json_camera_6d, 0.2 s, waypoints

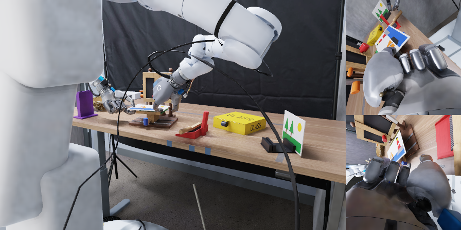R -22 -23 1065, 19 45 87, 97 7 -25, 37, tips -49 -142 236, -45 -186 236, -20 -146 137, 1 -147 132, 19 -153 122. L -178 -37 1237, 89 14 -44, -7 98 18, 0, tips -28 164 225, -28 171 226, -8 146 136, 12 148 131, 31 154 121. Camera 336, 1 -97 -23
{"right": {"position": [-0.022, -0.023, 1.065], "rotation": [0.174, -0.888, 0.426, 0.966, 0.069, -0.250], "gripper": 0.037, "thumb": [-0.049, -0.142, 0.236], "index": [-0.045, -0.186, 0.236], "middle": [-0.020, -0.146, 0.137], "ring": [0.001, -0.147, 0.132], "little": [0.019, -0.153, 0.122]}, "left": {"position": [-0.178, -0.037, 1.237], "rotation": [-0.458, 0.126, -0.880, -0.072, 0.981, 0.178], "gripper": 0.000, "thumb": [-0.028, 0.164, 0.225], "index": [-0.028, 0.171, 0.226], "middle": [-0.008, 0.146, 0.136], "ring": [0.012, 0.148, 0.131], "little": [0.031, 0.154, 0.121]}}

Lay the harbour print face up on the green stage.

{"right": {"position": [-0.022, -0.023, 1.065], "rotation": [0.173, -0.888, 0.426, 0.966, 0.069, -0.249], "gripper": 0.040, "thumb": [-0.049, -0.142, 0.236], "index": [-0.045, -0.186, 0.236], "middle": [-0.020, -0.146, 0.137], "ring": [0.001, -0.147, 0.132], "little": [0.019, -0.153, 0.122]}, "left": {"position": [-0.173, -0.038, 1.246], "rotation": [-0.456, 0.126, -0.881, -0.070, 0.982, 0.177], "gripper": 0.000, "thumb": [-0.028, 0.164, 0.225], "index": [-0.028, 0.171, 0.226], "middle": [-0.008, 0.146, 0.136], "ring": [0.012, 0.148, 0.131], "little": [0.031, 0.154, 0.121]}}
